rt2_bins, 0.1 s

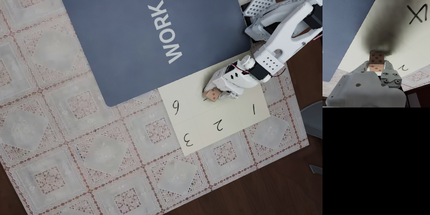R 177 114 32, 38 21 -90, -54 84 -3, 28. Camera 416 -61 737, -15 21 -97, -90 38 22

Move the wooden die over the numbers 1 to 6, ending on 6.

0 138 127 128 127 129 122 255
